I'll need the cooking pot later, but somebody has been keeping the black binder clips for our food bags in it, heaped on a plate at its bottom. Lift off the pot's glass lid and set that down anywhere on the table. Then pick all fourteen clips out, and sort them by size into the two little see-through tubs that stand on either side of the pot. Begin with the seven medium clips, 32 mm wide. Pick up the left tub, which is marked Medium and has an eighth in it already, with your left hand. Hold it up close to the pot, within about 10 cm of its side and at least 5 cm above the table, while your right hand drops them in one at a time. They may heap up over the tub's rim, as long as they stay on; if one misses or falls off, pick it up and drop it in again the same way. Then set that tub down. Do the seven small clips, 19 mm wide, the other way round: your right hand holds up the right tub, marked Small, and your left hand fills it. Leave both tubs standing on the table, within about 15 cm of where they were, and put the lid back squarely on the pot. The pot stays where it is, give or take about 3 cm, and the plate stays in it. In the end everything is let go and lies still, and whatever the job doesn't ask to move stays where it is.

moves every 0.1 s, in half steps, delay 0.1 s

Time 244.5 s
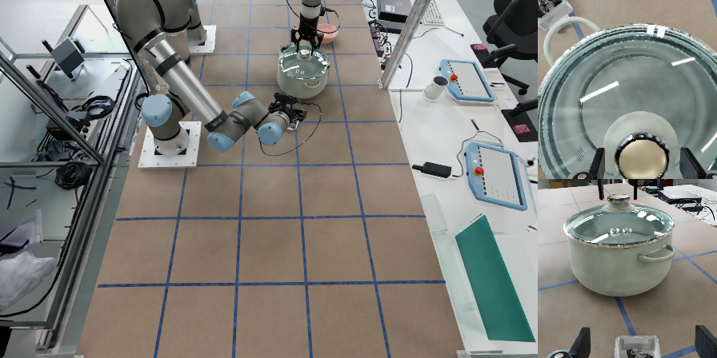C561 R529718459530545584594500467088 L546709530500600500592500462066

L486420514
L477392525
L463376535
L455366543
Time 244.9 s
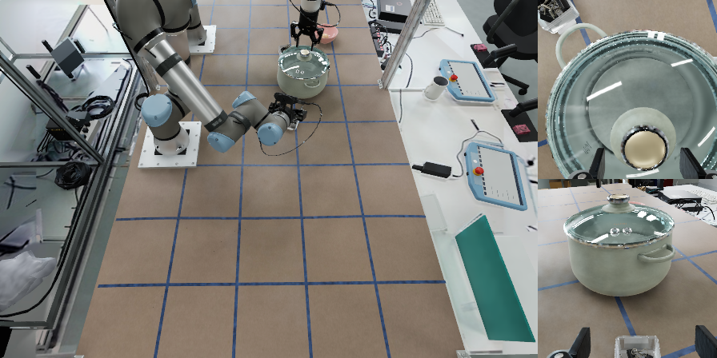C561 R529718459530545584594500467088 L545702531500600500592500461066

L463394537
L473426527
L484456516
L490476508
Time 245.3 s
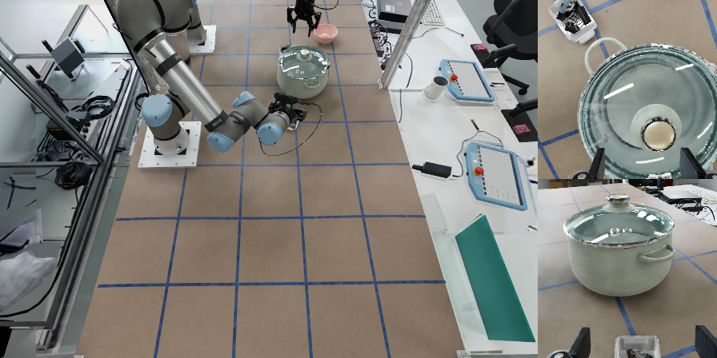C561 R529718459530545584594500467088 L540689535500600500592500461066

L496486504
L498492502
L498494500
hold
